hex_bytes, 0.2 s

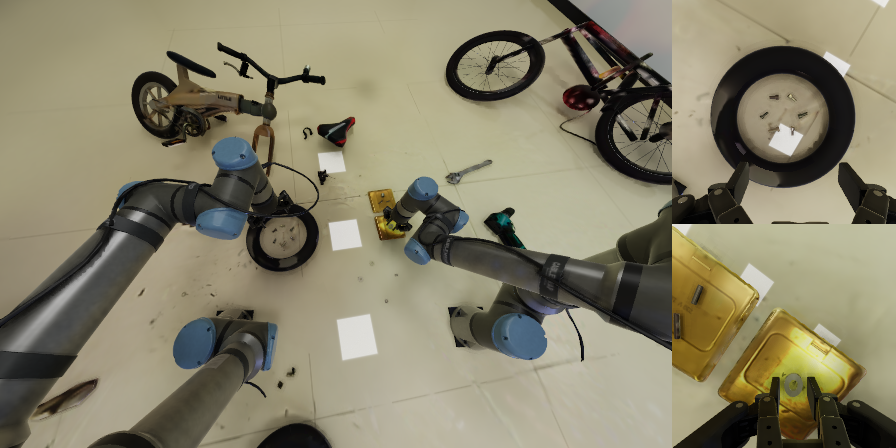R 274 786 308, 0 100 0, 72 0 -70, 31. L -192 604 258, 0 100 0, 80 0 60, 88. Camera 807, 3 93 37, 100 -3 0

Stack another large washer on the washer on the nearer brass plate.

7F57FF764800800800A61800800800800800800000
